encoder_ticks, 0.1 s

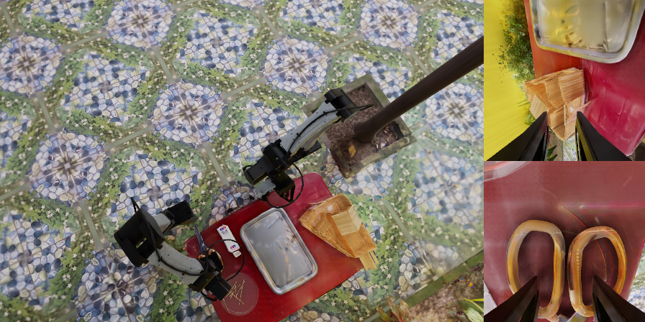R joints 19 92 48 -46 0 21, 230 -229 25, -2 0 -100, -3 -100 0, 49. L joints -81 67 45 -62 -50 9, 154 147 157, 76 5 -64, -64 0 -76, 27. Camera 141 -37 1116, -19 10 -98, 47 88 0
2266,3100,2590,1525,2043,2282,49,1121,2809,2556,1340,1482,2156,27

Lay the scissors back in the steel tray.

2264,3100,2591,1524,2043,2284,49,1128,2795,2551,1340,1488,2167,28
